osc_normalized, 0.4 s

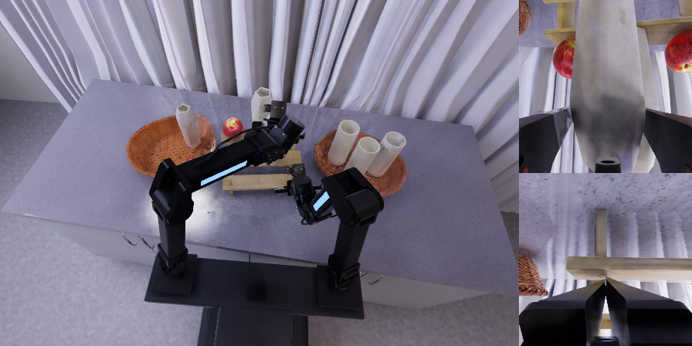R 358 -114 66, 81 15 -57, -18 98 0, 0. L 413 -26 308, 86 2 -51, -2 100 2, 71. Camera -190 -5 990, 53 2 -85, 7 -100 2

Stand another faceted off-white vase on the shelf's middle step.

[0.000, 0.000, 0.000, -0.002, -0.006, 0.000, 1.00, 0.044, -0.039, -0.023, -0.007, -0.003, -0.002, 0.27]
